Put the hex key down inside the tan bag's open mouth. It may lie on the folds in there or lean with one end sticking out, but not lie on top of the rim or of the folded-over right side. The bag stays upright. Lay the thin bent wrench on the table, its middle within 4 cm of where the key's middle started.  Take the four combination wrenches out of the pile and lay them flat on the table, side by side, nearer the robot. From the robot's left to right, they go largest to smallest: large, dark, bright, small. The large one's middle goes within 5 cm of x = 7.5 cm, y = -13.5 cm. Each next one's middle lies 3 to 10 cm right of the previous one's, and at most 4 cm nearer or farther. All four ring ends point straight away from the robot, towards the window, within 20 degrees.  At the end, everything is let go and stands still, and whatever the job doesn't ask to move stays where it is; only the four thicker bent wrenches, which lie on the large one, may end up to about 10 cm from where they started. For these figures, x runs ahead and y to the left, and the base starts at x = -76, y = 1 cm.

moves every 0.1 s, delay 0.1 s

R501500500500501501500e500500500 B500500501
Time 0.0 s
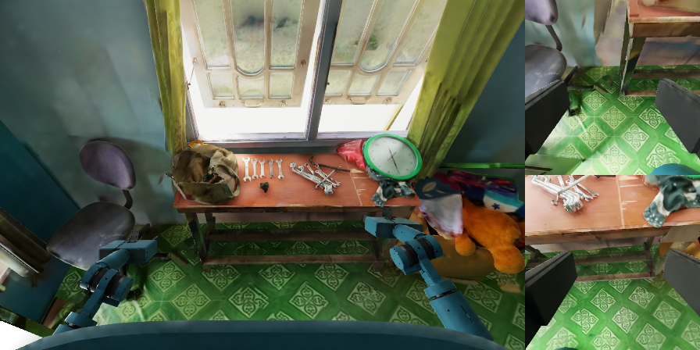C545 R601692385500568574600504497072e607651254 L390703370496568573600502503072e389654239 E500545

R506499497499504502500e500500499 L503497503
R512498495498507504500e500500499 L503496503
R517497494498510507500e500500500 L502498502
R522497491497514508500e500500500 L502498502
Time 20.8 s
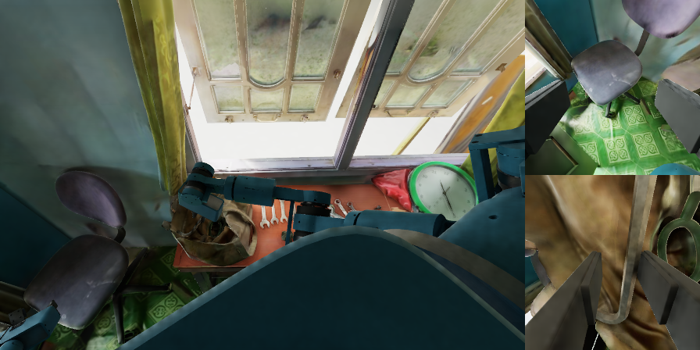C551 R442701363476597510590526465030e530626328 L337704287457568559582502557072e408654176 E467550

hold
hold
hold
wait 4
R502492500
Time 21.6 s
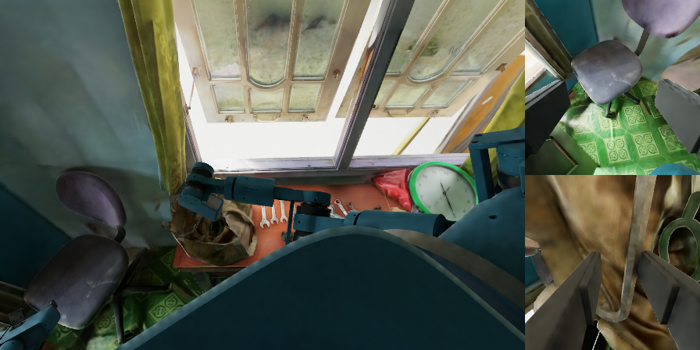C551 R442700363476596510590526465030e530626328 L337704287457568559582502557072e408654176 E467550

R504484499
R507472498
R510462497
R516460498499502500500e516499518
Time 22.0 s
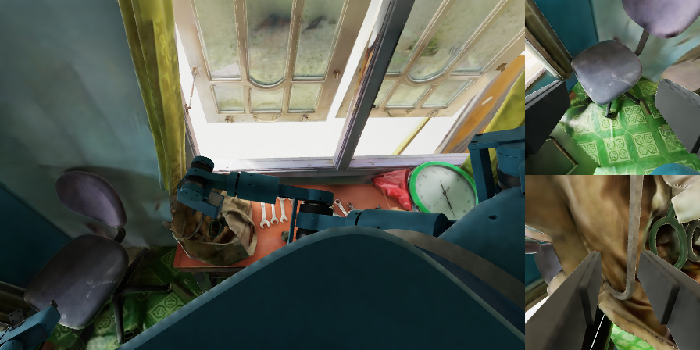C551 R444691362476597510590526465030e533626330 L337704287457568559582502557072e408654176 E467550

R522460498499505500500e517498519
R540474503496519496500
R554489504492533493500
R558496505492536493500
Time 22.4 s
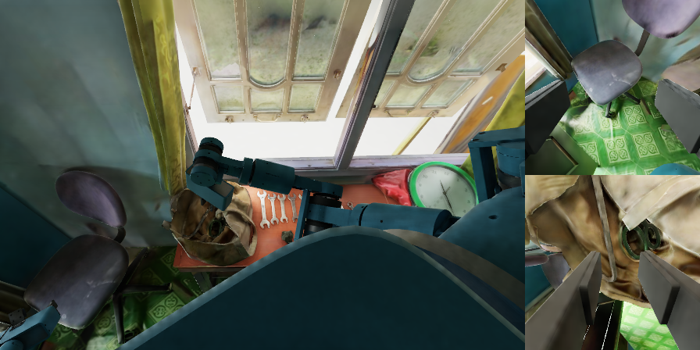C551 R458678362482598509581520445030e540627335 L337704287457568559582502557072e408654176 E467550

R561499504492536493500
R562502503492535493500
R562504503492534493500
R560505503495537496500
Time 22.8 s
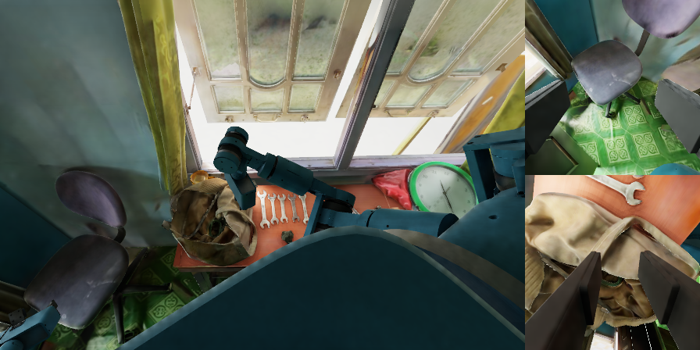C551 R484678364497600503541504409030e548634332 L337704287457568559582502557072e408654176 E467550

R558506502498541499500
R557508500499542500500
R560509500500543500500
R561510500500543500500
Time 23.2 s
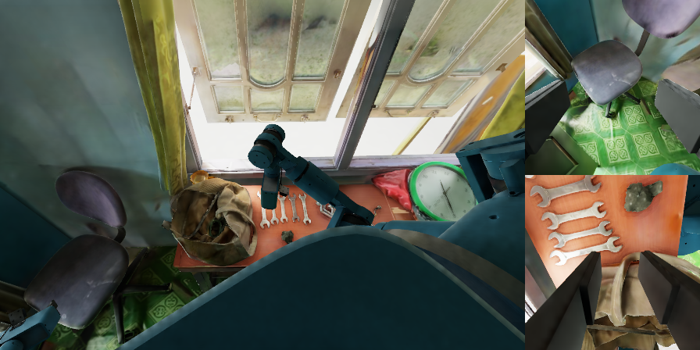C551 R510680365500600500479500402030e560642325 L337704287457568559582502557072e408654176 E467550

R562511499499543500500
R562511499499543500500
R560510500500542500500
R562510499500543500500
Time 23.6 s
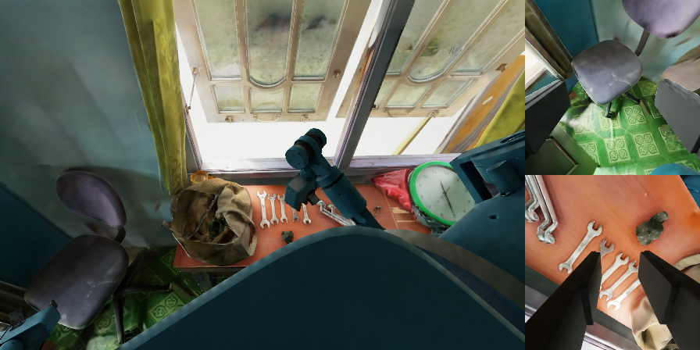C551 R536684366499600500423500436030e571649314 L337704287457568559582502557072e408654176 E467550

R562510499500543500500
R560511499499543500500
R556511500499542500500
R556512500500538500500e505504486
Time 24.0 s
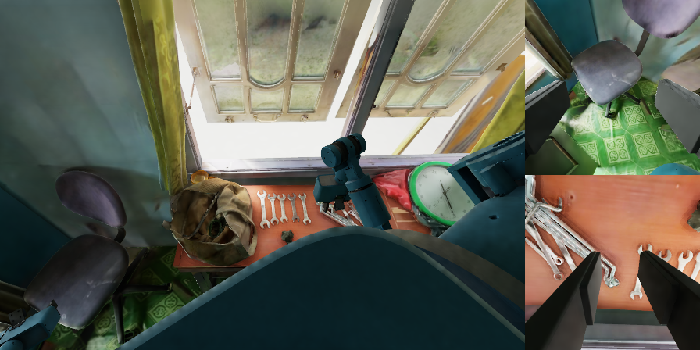C551 R562689366500600500400500497030e578653305 L337704287457568559582502557072e408654176 E467550

R556514500500534500500e506504488
R556517500500532500500
R556519500500530500500
R550518500499526500500
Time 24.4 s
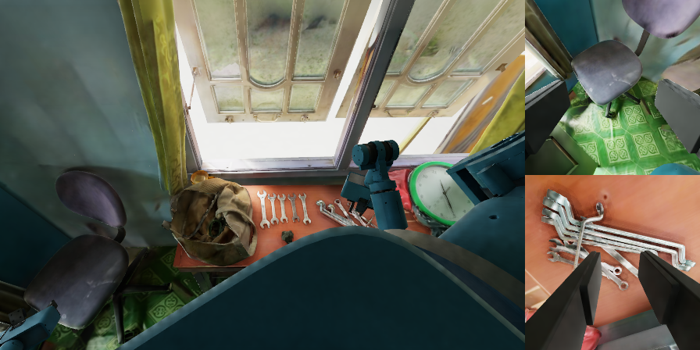C551 R586695366500600500412499547030e582654300 L337704287457568559582502557072e407654176 E467550

R541516500499524500500
R523514500500513500500
R509515499
R503508499
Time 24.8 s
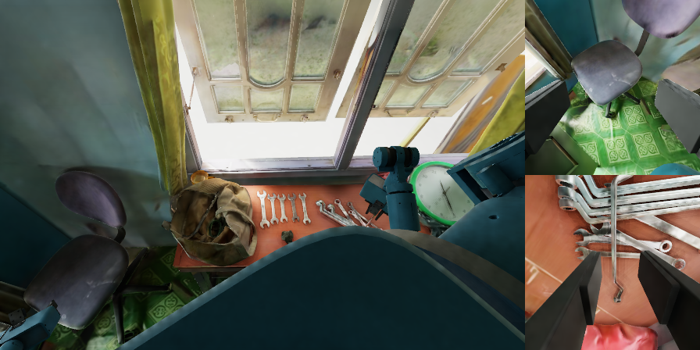C551 R601702367500600500428500569030e586654300 L337704287457568559582502557072e407654176 E467550

R501502499
hold
hold
R501509501500499500500
R502518502500498499500
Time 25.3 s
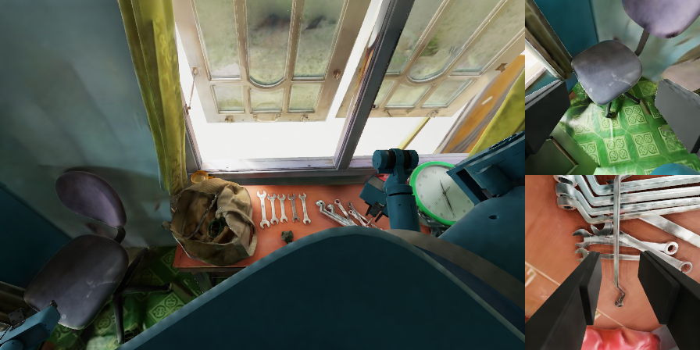C551 R601704367500600500428500569030e586655298 L337704287457568559582502557072e407654176 E467550

R502522500
R501523499
R500517498
R500510499
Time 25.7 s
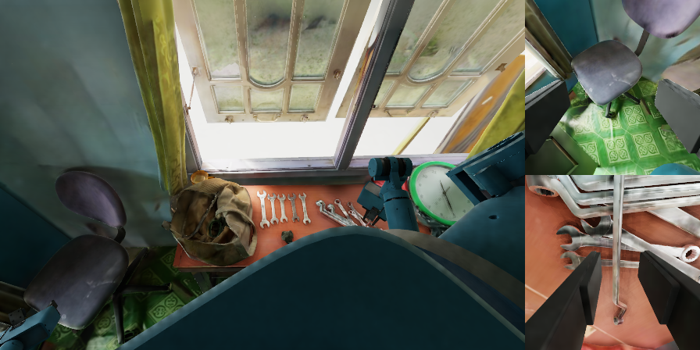C551 R602713367501600500427500568030e587655296 L337704287457568559582502557072e407654176 E467550

R500504499500500500470
R500501499500500500470
R500500500500500500483
R500500500500500500494
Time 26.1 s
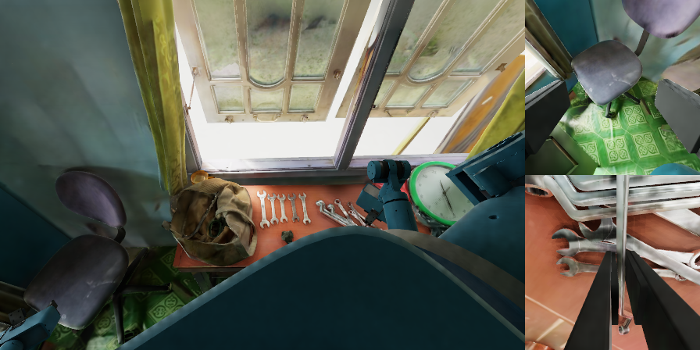C551 R602715367501600500427501568007e587655295 L337704287457568559582502557072e407654176 E467550

R500500500500500500494
R500500500500500500494
hold
hold
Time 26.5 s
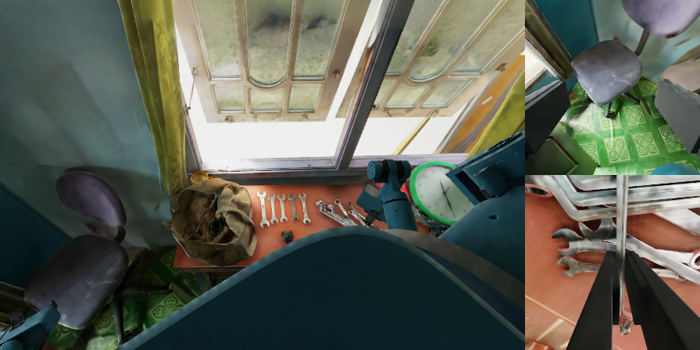C551 R602715367501600500426501568007e587655295 L337704287457568559582502557072e407654176 E467550

hold
hold
hold
hold
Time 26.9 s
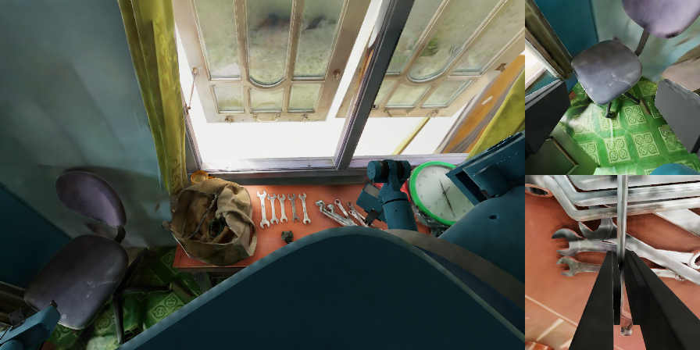C551 R602715367501600500426501568006e587655295 L337704287457568559582502557072e407654176 E467550

hold
R500491500
R500481500
R501476505500492500497
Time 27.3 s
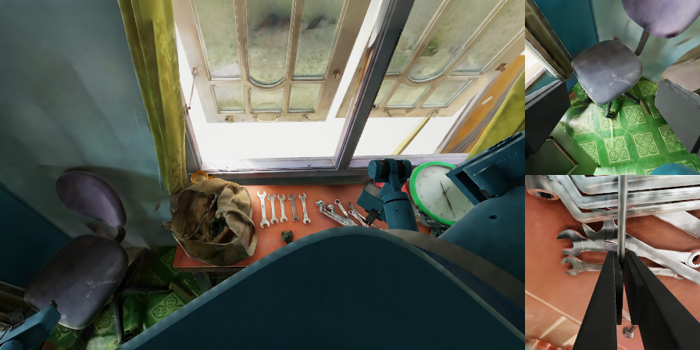C551 R602712366501600500427501568005e587655296 L337704287457568559582502557072e407654176 E467550

R501474510500484500497
R502484517500471500497
R502496522501459500497
R503499523500456500497
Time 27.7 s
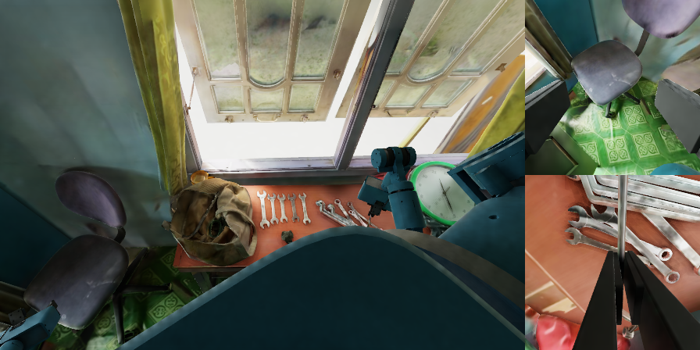C551 R602704372500600500408500538005e594653302 L337704287457568559582502557072e408654176 E467550

R504500522500456500497
R504500523500456500497
R504500523500456499497e523488521
R504499524500456499497e520488521
